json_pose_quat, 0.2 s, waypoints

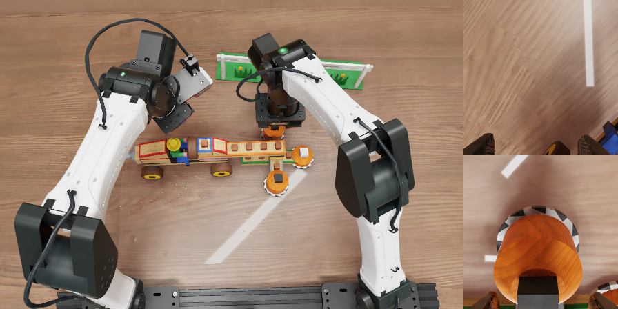R 383 -72 73, -3 -2 -100, 0 -100 2, 45. L 385 149 164, 34 -14 -93, -77 -61 -19, 44. Camera 20 38 903, 33 -1 -94, -2 -100 0
{"right": {"position": [0.383, -0.072, 0.073], "rotation": [0.010, 1.000, -0.003, -0.017], "gripper": 0.045}, "left": {"position": [0.385, 0.149, 0.164], "rotation": [0.016, -0.878, 0.442, -0.185], "gripper": 0.044}}

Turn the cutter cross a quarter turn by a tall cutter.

{"right": {"position": [0.388, -0.071, 0.077], "rotation": [0.001, 1.000, 0.006, -0.003], "gripper": 0.037}}
